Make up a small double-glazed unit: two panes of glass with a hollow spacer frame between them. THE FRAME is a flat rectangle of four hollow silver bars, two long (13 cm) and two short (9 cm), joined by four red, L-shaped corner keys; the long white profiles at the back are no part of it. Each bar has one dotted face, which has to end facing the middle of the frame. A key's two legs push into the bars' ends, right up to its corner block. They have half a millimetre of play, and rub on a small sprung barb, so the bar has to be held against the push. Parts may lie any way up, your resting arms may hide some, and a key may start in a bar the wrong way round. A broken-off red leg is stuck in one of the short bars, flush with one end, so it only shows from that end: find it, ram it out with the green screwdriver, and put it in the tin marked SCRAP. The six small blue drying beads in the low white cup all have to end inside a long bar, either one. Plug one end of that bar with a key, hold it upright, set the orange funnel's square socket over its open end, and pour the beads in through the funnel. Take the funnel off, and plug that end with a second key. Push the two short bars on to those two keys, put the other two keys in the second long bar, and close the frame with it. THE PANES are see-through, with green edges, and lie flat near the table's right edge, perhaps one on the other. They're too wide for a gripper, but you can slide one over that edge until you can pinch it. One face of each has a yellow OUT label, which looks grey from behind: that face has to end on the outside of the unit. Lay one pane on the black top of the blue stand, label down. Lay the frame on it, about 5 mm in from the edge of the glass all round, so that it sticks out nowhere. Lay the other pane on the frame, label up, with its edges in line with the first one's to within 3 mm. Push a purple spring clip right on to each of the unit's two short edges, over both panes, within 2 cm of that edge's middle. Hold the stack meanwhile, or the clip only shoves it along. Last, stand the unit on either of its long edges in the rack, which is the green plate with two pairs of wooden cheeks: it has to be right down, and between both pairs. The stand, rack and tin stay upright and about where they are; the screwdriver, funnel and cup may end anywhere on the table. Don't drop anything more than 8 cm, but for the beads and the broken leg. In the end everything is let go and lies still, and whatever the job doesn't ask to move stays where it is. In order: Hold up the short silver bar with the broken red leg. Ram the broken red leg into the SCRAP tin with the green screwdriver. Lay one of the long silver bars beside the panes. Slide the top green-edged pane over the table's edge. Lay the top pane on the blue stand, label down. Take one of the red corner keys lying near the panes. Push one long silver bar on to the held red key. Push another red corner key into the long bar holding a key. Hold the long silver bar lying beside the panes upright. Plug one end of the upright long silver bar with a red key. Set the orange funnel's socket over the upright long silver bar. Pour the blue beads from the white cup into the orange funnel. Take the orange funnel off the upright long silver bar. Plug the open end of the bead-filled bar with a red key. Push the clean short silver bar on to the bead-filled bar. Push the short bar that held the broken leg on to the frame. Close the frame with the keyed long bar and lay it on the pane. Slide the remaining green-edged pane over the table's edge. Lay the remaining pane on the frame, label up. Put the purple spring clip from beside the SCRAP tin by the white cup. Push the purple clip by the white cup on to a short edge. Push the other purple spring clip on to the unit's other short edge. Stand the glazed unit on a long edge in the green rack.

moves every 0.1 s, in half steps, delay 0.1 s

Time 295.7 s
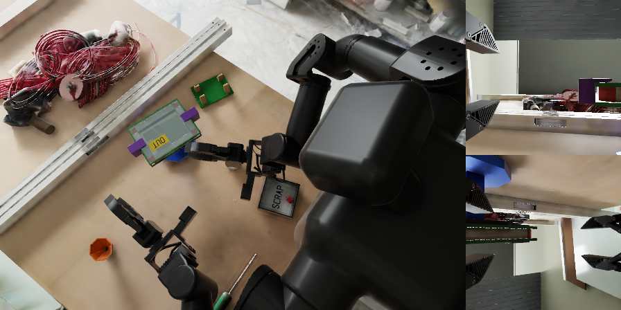C574 R465711313401499512501400499053e564666360 L416706277424497564497600501062e491662168

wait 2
R488500502
R478500505500502500500
R461496506
R453494506499502498500
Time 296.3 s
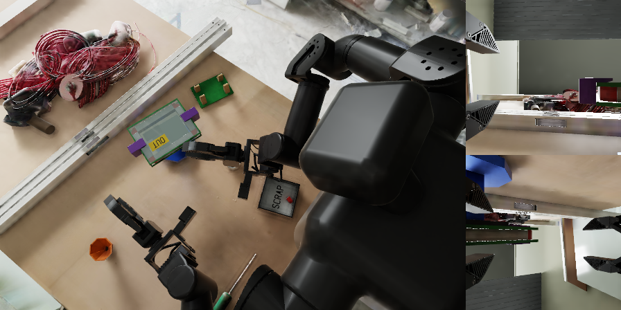C574 R463712314401499512500400499053e563666360 L416706277423497564497600501062e491662168

R455494506
R466494503
R478498502
R487496500
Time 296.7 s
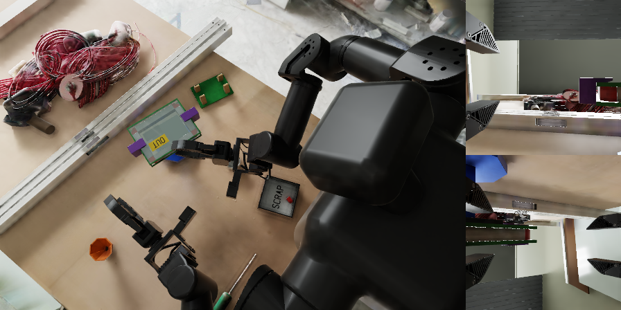C574 R455711315401500513500400499053e559665358 L416706277423497564497600501062e491662168

R493498498498502501460
R496498498498500501460e503508495
R500500497500500500460
R501500502500502500473
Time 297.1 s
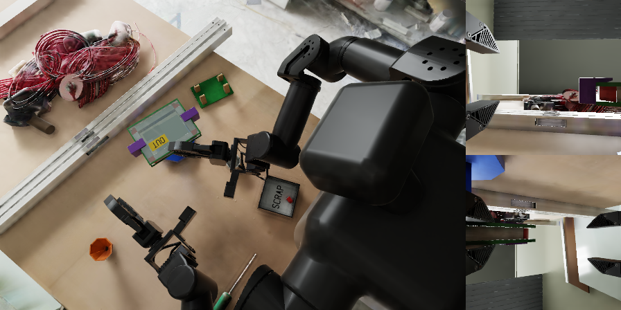C574 R453711315401500513500400499028e559665358 L416706277423497564497600501062e491662168

R500500500500502500473
R500500500500500500473
R500482500
R500464500
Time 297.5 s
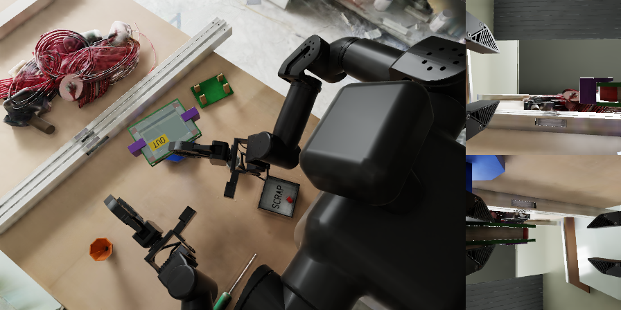C574 R454711315401500513500400499028e559666358 L416706277423497564497600501062e491662168

R500450500
R494438499499500506490
R490448498501500507490
R492464499501500507490
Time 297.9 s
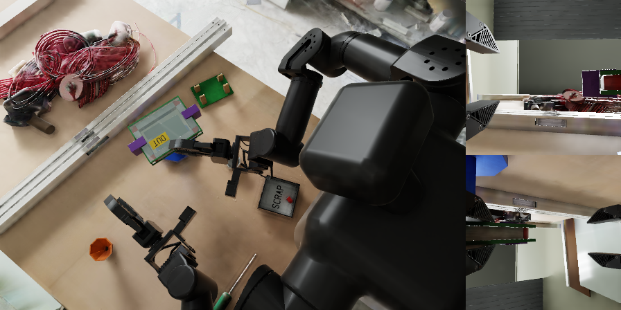C574 R455706315401503513497400500028e559663360 L416706277423497564497600501062e491662168

R492474499501500507490
R493476498501500507490
R493476498501500507490
R493476498501500507490
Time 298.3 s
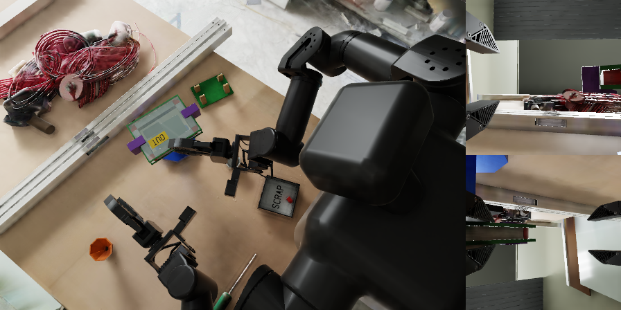C574 R455705315401503514497400499028e558662361 L416706277423497564497600501062e491662168

R493476498501500507490
R493476498501500507490
R492480496
R493482495
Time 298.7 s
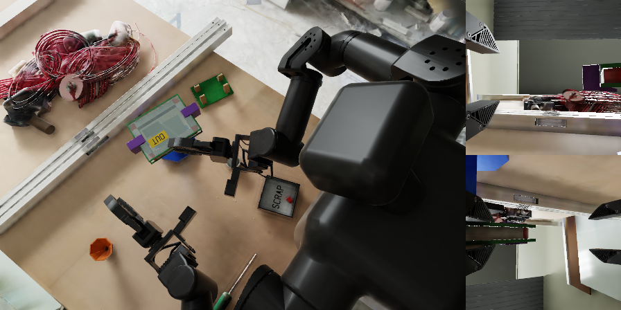C574 R455705316401502514497400499028e558662361 L416706277423497564497600501062e491662168

R495482497
R493482498
R493482498
R494482499
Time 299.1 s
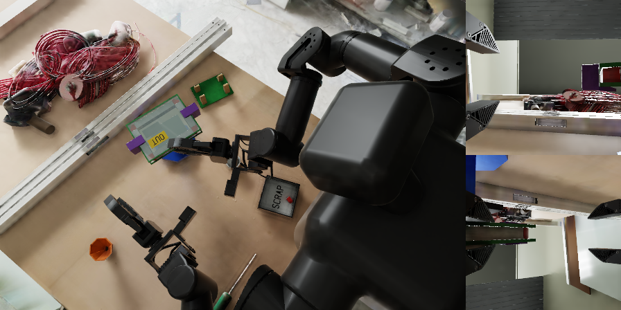C574 R454705315401502514498400499028e558662360 L416706277423497564497600501062e491662168

R494482499
R494482499
R494482499
R494482499
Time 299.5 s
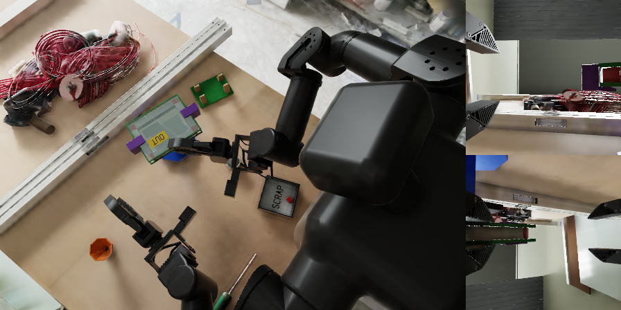C574 R454705315401502514498400499028e558662360 L416706277423497564497600501062e491662168

R496486498
R496492498
R497494497
R499496498
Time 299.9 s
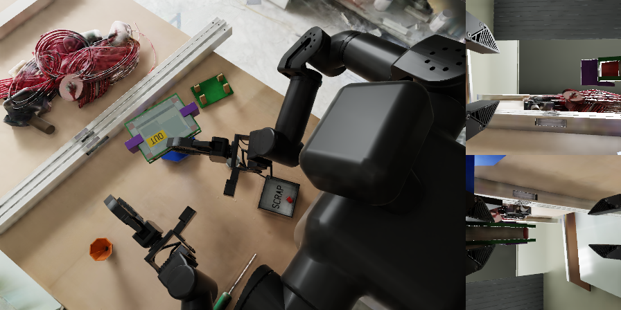C574 R454703315401501514499400499028e558662360 L416706277423497564497600501062e491662168

R499496498
R499496498
R499496498
R499496498
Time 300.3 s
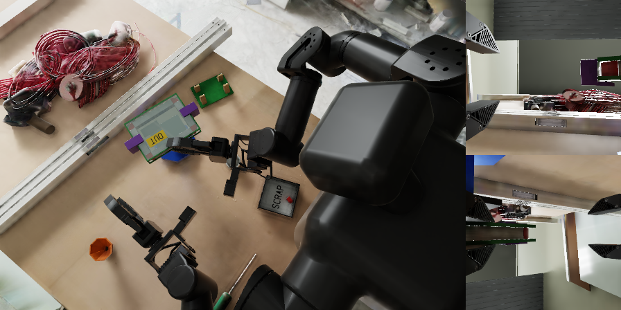C574 R454703315401501514499400499028e558662360 L416706277423497564497600501062e491662168

R499496498
R499496498
hold
hold
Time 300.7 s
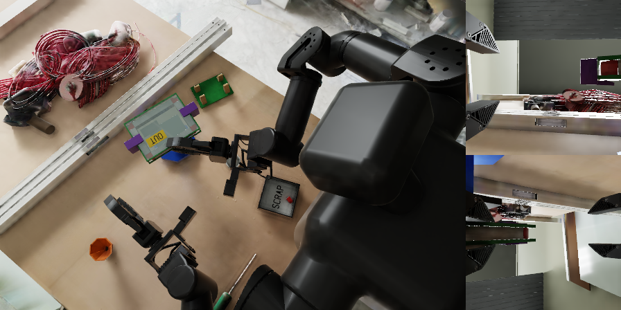C574 R454703315401500514500400499028e558662360 L416706277423497564497600501062e491662168

hold
hold
hold
hold
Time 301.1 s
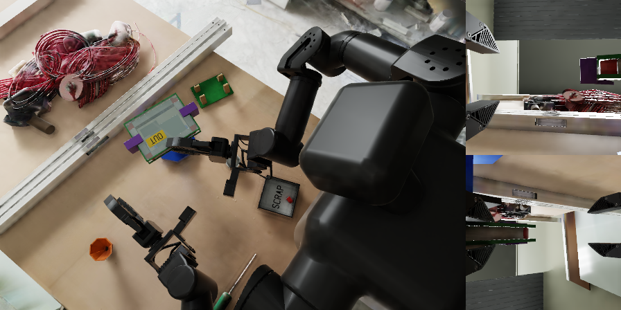C574 R454703315401500514500400499028e558662360 L416706277423497564497600501062e491662168

hold
hold
hold
hold
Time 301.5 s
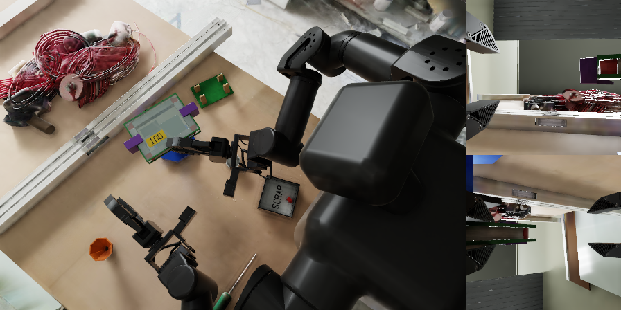C574 R454703315401500514500400499028e558662360 L416706277423497564497600501062e491662168

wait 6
R503498510495502497490
R508496522491504495490
R517496548483510486490
R521496566476514481490
R523488572472516482490
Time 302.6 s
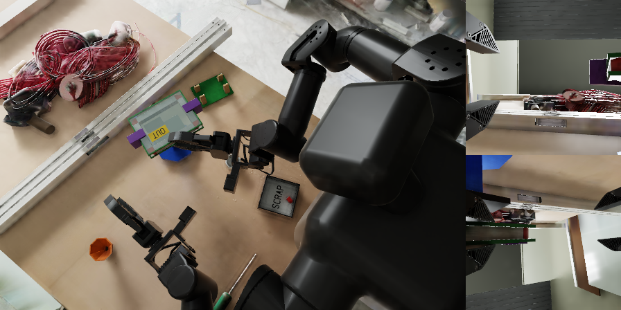C574 R456702320402508517493401508028e562660364 L416706277423497564497600501062e491662168

R523486572469516482490
R524490566469514482490
R523490565469514482490
R519490560467512483490
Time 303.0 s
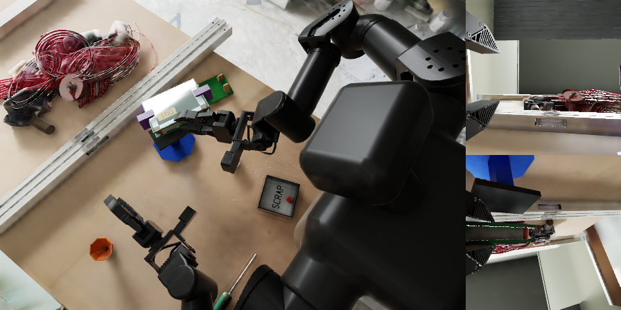C574 R460700334406526524482406530028e572656372 L416706277423497564497600501062e491662168

R516488557466510484490
R515488552464510485490
R514488551464510485490e557484515
R511490548464506485490e556484514
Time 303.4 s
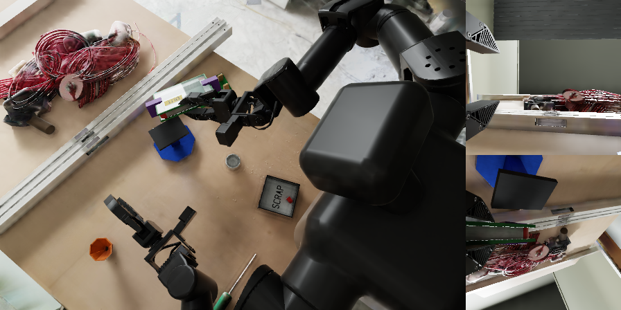C574 R464699344412543522474419553028e582651377 L416706277423497564497600501062e491662168

R513492547464504488490
R515496550464504488490
R516496554463504487490
R518494553463502487490
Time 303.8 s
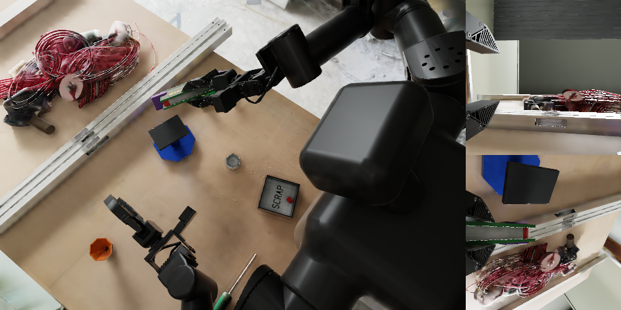C574 R466697352418556511468438572028e592646380 L416706277423497564497600501062e491662168

R516492554464500488490
R517492558464498488490
R520494559464496488490
R524494560464496488490
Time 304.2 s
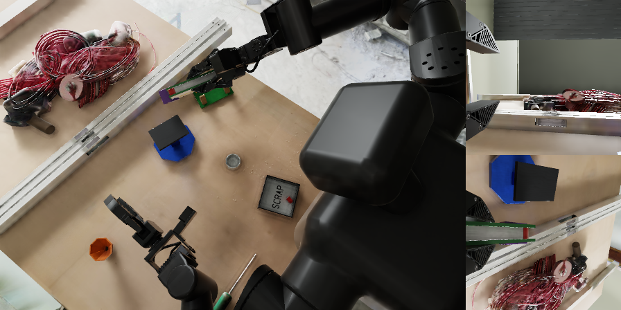C574 R470697361424564494461462584028e600640381 L416706277423497564497600501062e491662168

R526494559463496487490
R515492537478498492490
R513492534482498494490
R515494524476494494490
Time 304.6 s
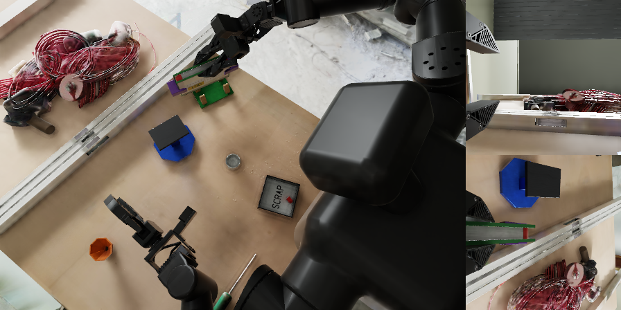C574 R474697371429568480457481588028e603636382 L416706277423497564497600501062e491662168

R517498533478496492490
R509494521486498496490
R504498507487498497490
R503502500486496499490e495514497
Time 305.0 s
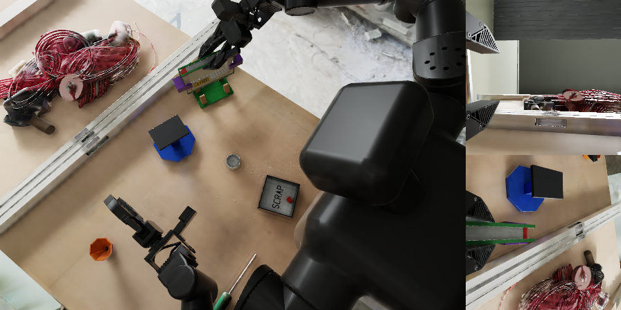C574 R477698377433569472455491589028e603636382 L416706277423497564497600501062e491662168

R504506502489498499490e497514497
R504506502489498499490
R505506496489496499490
R503506495493498501490
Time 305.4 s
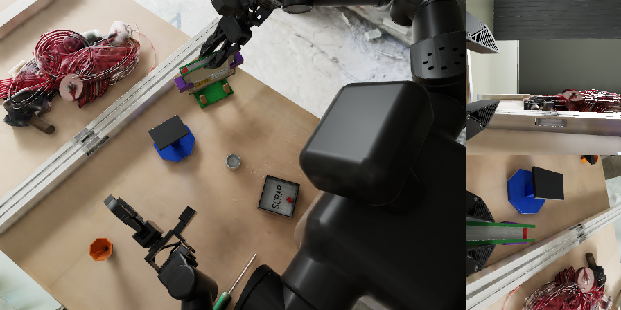C574 R478699379435568468453497588028e602638382 L416706277423497564497600501062e491662168

R504510492
R504512489494498499490
R504508489494498499490
R504502489494498499490
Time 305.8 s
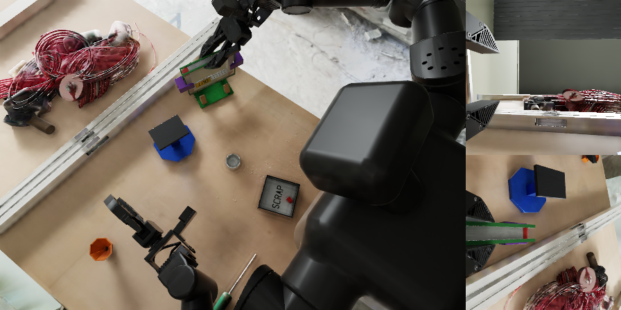C574 R478701379435568468453497588028e601638382 L416706277423497564497600501062e491662168

R504498489493498501490
R504498489494498499490
R502498490
R501498489
R501496489494498502490
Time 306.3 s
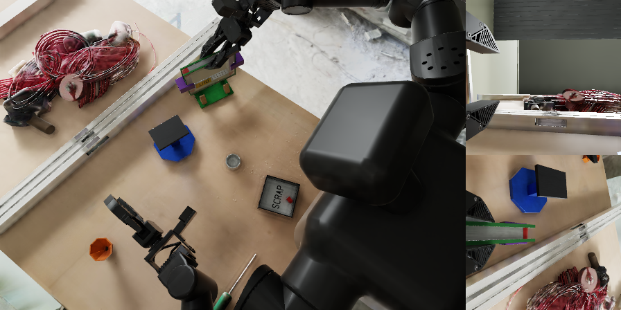C574 R478702379435569467453498588028e601639382 L416706277423497564497600501062e491662168

R504498489493498501490
R505498491
R504498492
R504498492
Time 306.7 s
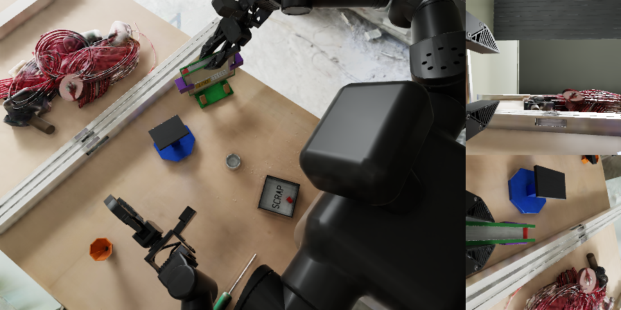C574 R478701379435568467453498588028e601639382 L416706277423497564497600501062e491662168

R502498490
R504496489
R504496489
R504494486
R504492483494498502490
R504492483494498502490
R506492485491498502490
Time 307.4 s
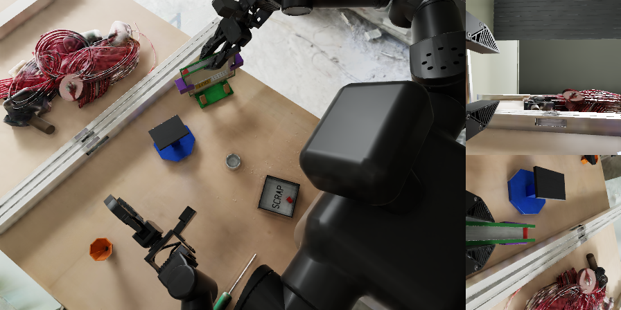C574 R478701378435568467453498588028e601639382 L416706277423497564497600501062e491662168

R505492488493498501490
R504492492494498502490
R504494492
R504494492
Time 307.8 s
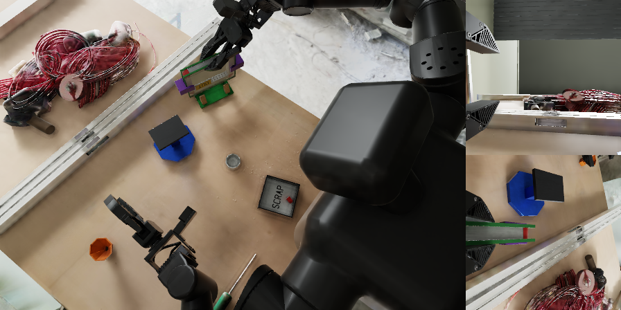C574 R478701378434567466453499588028e602639382 L416706277423497564497600501062e491662168

R504496492
R504494492
R504494492
R502494490
R502494490
R502494490
R502494490
R502494490
R502496496
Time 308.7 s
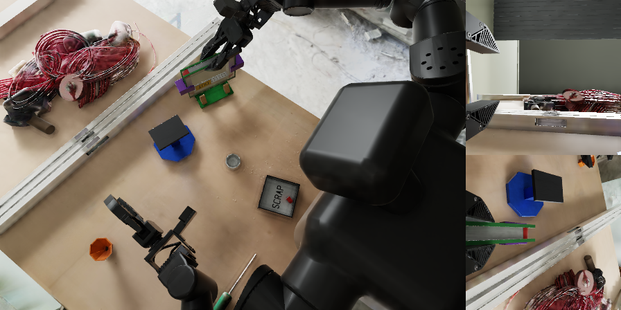C574 R478701377434567465453499588028e602639381 L416706277423497564497600501062e491662168

hold
hold
hold
hold
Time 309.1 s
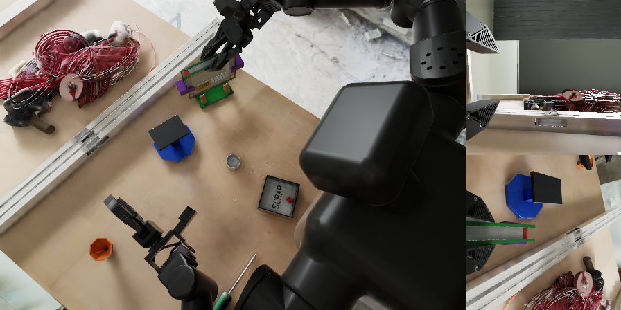C574 R478700377434566464452500588028e602639381 L416706277423497564497600501062e491662168

hold
hold
hold
hold
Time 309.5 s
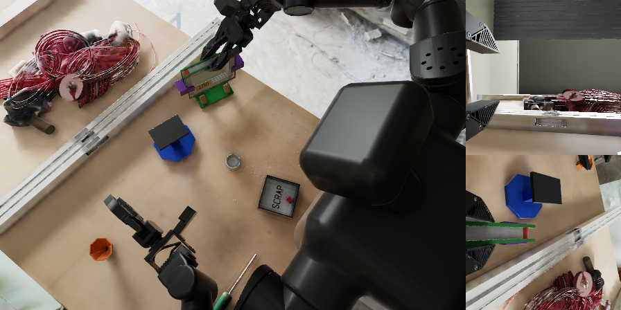C574 R478700377434566464452500588028e602638381 L416706277423497564497600501062e491662168

hold
hold
hold
hold
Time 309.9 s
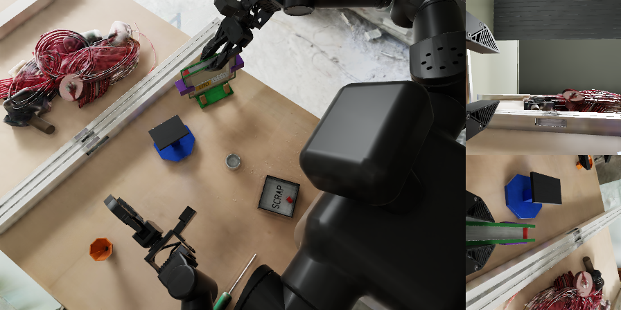C574 R478700377434566464452501588028e602638381 L416706277423497564497600501062e491662168

hold
hold
hold
hold
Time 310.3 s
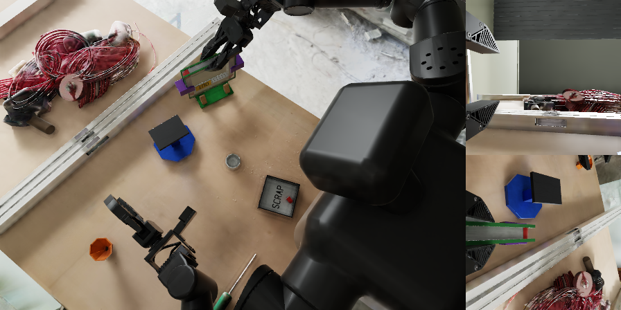C574 R478700377434566464452501588028e602638381 L416706277423497564497600501062e491662168

hold
hold
hold
hold
